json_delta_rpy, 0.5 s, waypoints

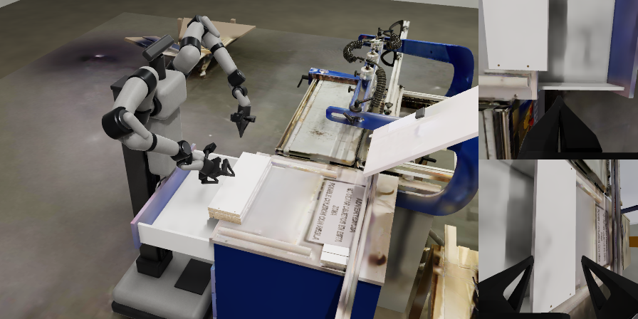R 288 -88 76, 49 50 -71, 81 3 58, 82. L 236 236 74, 1 -35 -94, -100 -4 1, 0. Camera 862 -1441 1166, -29 77 -56, 94 35 0

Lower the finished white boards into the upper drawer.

{"right": {"position": {"x": -25.7, "y": 15.8, "z": -11.4}, "rotation": {"roll": 2.7, "pitch": -6.7, "yaw": 1.5}, "grip": 0.92}, "left": {"position": {"x": -21.2, "y": 12.2, "z": 8.3}, "rotation": {"roll": 0.5, "pitch": -2.5, "yaw": -0.9}}}
